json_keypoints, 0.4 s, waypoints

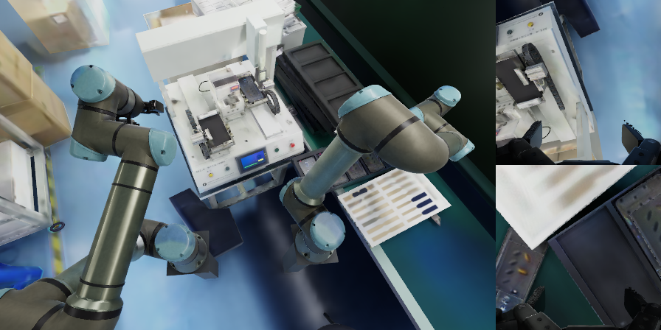R 384 -694 105, 2 0 -100, 31 95 1, 87. L 371 319 427, 47 2 -88, -1 100 1, 88. Camera -192 24 1097, 46 -3 -89, -7 -100 0
{"right": {"points": [381.6, -694.4, 224.7, 367.4, -745.4, 104.3, 401.2, -643.5, 105.1]}, "left": {"points": [314.8, 316.4, 532.8, 370.4, 372.5, 427.7, 371.7, 264.9, 426.1]}}

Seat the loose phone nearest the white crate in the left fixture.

{"right": {"points": [373.3, -809.4, 213.8, 339.0, -850.9, 93.8, 408.7, -768.9, 93.8]}}
